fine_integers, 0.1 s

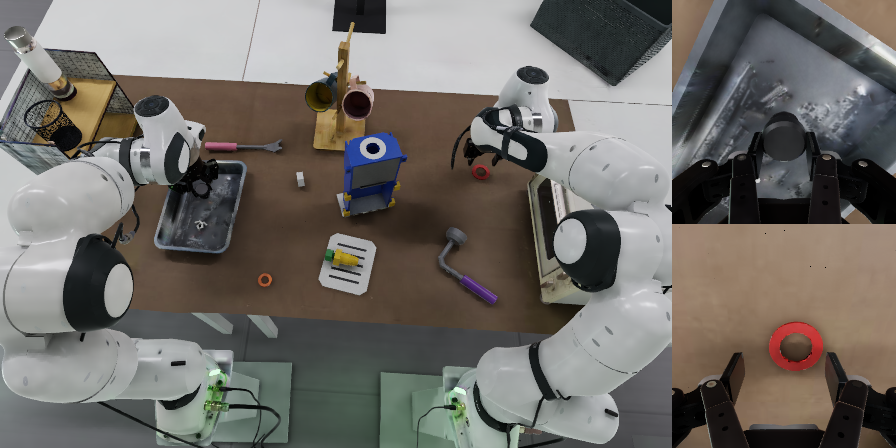R 643 -397 48, 0 0 -100, 2 -100 0, 67. L 489 412 63, 0 1 -100, 54 -84 -1, 40. Camera -40 12 1045, 41 1 -91, 6 -100 1
64339,-39656,4772,31371,332,-78,6724,48885,41209,6275,-30060,-8750,15,3973

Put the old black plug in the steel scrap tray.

63955,-40470,4722,31404,503,16,6762,48906,41204,6276,-30060,-8750,15,12
